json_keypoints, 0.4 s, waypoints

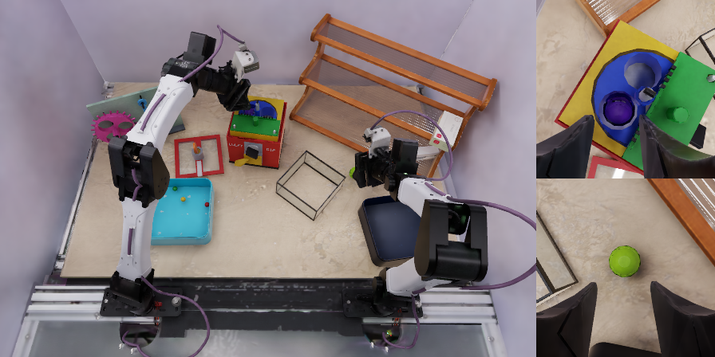R 365 -295 67, 69 28 -66, 36 -93 -2, 51. L 516 53 207, 30 -76 -58, -93 -37 -1, 43. Camera -155 3 963, 48 -2 -88, 0 -100 2
{"right": {"points": [282.1, -328.0, 146.8, 352.7, -261.5, 67.7, 378.1, -327.6, 66.6]}, "left": {"points": [479.7, 144.2, 276.0, 486.8, 41.6, 206.6, 545.2, 64.6, 207.1]}}

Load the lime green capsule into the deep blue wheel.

{"right": {"points": [303.1, -318.2, 114.6, 376.9, -253.2, 37.0, 401.3, -321.0, 36.8]}, "left": {"points": [471.9, 159.8, 324.8, 478.6, 57.4, 255.4, 536.5, 79.5, 255.9]}}
